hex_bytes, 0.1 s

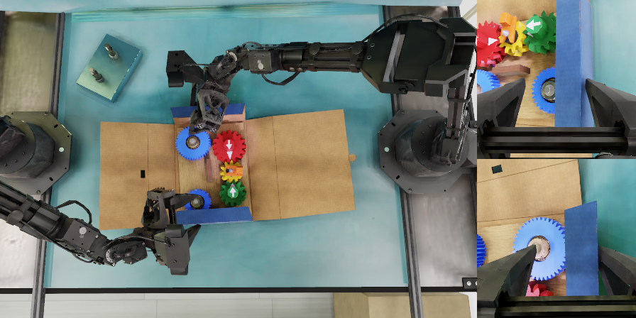R -101 764 232, -52 78 -35, -5 38 92, 60. L -96 747 14, 63 70 34, 7 38 -92, 64. Camera 823, 0 98 18, 100 0 0

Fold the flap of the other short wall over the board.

7FB7EC8048008008000D0800800800800800800000
